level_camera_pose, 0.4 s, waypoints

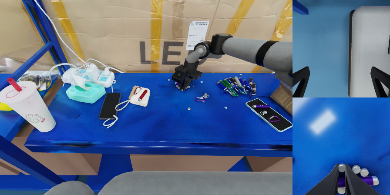R 165 446 498, -13 98 -15, -76 0 65, 10. L -228 834 11, 1 96 28, 100 -1 -1, 89. Base. Camera 459, -1 71 70, 100 1 0
R541612374487598485424500565010 L443709253501596528600499499089 B500500500

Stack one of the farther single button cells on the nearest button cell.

R541602367488598483423501564005
